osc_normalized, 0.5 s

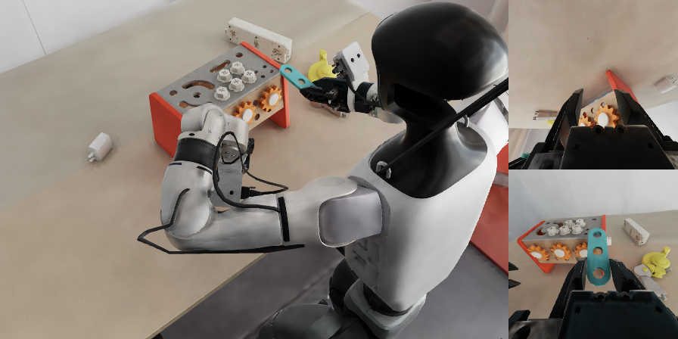R 298 -60 163, 89 30 -34, 28 -95 -12, 33. L 261 161 101, 35 -10 -93, 58 81 13, 47. Camera -220 415 780, 52 -35 -78, -55 -83 0

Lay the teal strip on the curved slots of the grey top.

[0.155, 0.297, 0.114, -0.026, 0.031, -0.058, 0.46, 0.000, 0.000, 0.000, 0.000, 0.000, 0.000, -0.20]
